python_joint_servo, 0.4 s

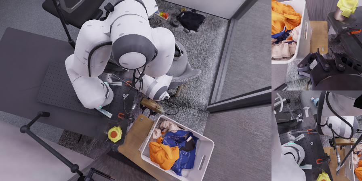R joints 43 28 -27 -152 -47 148 -13, 307 -30 104, -12 -62 -77, -97 23 -4, 45. Camera 266 -134 1094, -7 24 -97, 96 26 0
arm.servo_j([0.757, 0.492, -0.478, -2.649, -0.827, 2.590, -0.224])
arm.gripper.move(0.045)

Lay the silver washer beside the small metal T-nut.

arm.servo_j([0.783, 0.010, -0.424, -2.796, -0.441, 2.191, -0.215])
